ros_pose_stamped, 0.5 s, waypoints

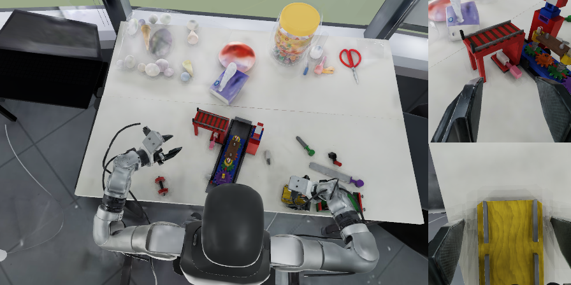R 202 -220 23, 10 49 -86, 98 -21 -1, 77. L 296 178 159, 63 -68 -38, -73 -68 0, 45. Camera -41 37 993, 39 2 -92, 9 -100 2
right_pose: {position: {x: 0.2018, y: -0.2200, z: 0.0228}, orientation: {x: -0.753, y: -0.605, z: -0.199, w: 0.169}}
right_gripper: {position: 0.0769}
left_pose: {position: {x: 0.2961, y: 0.1775, z: 0.1585}, orientation: {x: 0.760, y: -0.332, z: 0.511, w: 0.225}}
left_gripper: {position: 0.0451}

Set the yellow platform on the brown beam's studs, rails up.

right_pose: {position: {x: 0.2042, y: -0.2144, z: 0.0122}, orientation: {x: -0.754, y: -0.604, z: -0.201, w: 0.164}}
right_gripper: {position: 0.0772}
left_pose: {position: {x: 0.2963, y: 0.1777, z: 0.1586}, orientation: {x: 0.760, y: -0.332, z: 0.512, w: 0.225}}
left_gripper: {position: 0.0461}
